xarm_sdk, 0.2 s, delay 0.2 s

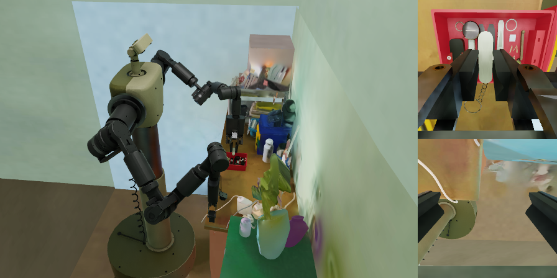R 394 -409 111, -2 2 -100, 0 -100 -2, 78. L 466 62 107, 0 -4 -100, -100 2 0, 14. Camera 472 -1314 1110, -9 82 -56, 99 10 0
right.set_servo_cartesian([394.5, -409.4, 110.8, -178.8, 1.0, 0.2])
right.set_gripper_position(850)
left.set_servo_cartesian([465.5, 61.6, 106.9, -180.0, -2.2, -91.2])
left.set_gripper_position(156)

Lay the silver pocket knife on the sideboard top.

left.set_servo_cartesian([488.3, -22.2, 79.1, -178.3, -14.6, -82.1])
left.set_gripper_position(0)
